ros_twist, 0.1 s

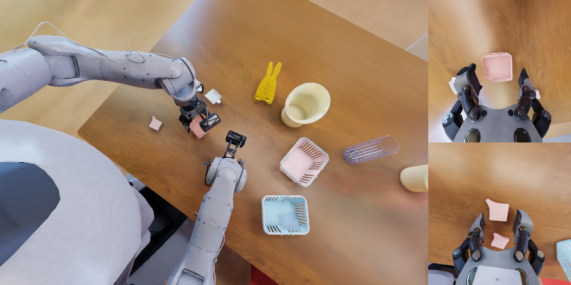R 370 -95 21, 31 14 -94, 42 -91 0, 66. L 373 100 70, -3 -34 -94, -100 7 0, 83. Camera 223 -144 847, 18 18 -97, 73 -68 1

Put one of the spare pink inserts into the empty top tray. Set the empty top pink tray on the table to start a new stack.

right_twist: {linear: {x: -0.004, y: 0.002, z: -0.014}, angular: {x: 0.00, y: 0.00, z: 0.00}}
right_gripper: {position: 0.066}
left_twist: {linear: {x: 0.000, y: -0.008, z: -0.010}, angular: {x: 0.00, y: 0.00, z: 0.00}}
left_gripper: {position: 0.082}
